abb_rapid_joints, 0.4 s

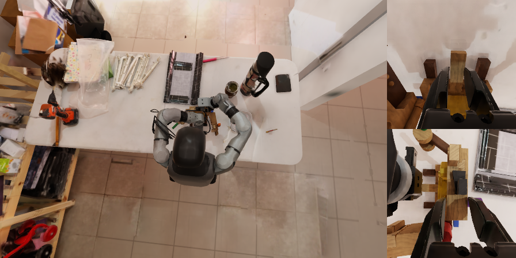R joints -97 -45 84 23 43 15 60, 327 -26 125, -4 52 -86, 99 15 5, 32. L joints -106 24 -112 3 -3 0 -55, 239 -9 37, 2 0 -100, -13 99 0, 20. Camera -8 -13 1044, 21 3 -98, 12 -99 -1
T_ROB_R: MoveAbsJ [-97.1,-45.3,84.4,22.8,43.3,14.8,60.0], vmax, fine, tool0;
T_ROB_R: g_MoveTo 31.6;
T_ROB_L: MoveAbsJ [-105.5,24.2,-112.4,3.4,-2.6,0.4,-55.0], vmax, fine, tool0;
T_ROB_L: g_MoveTo 19.6;

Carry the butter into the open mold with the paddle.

T_ROB_R: MoveAbsJ [-96.3,-44.9,85.0,23.1,43.2,15.2,60.1], vmax, fine, tool0;
T_ROB_R: g_MoveTo 17.1;
T_ROB_L: MoveAbsJ [-105.2,23.9,-112.2,6.8,-2.6,-2.4,-55.0], vmax, fine, tool0;
T_ROB_L: g_MoveTo 6.5;
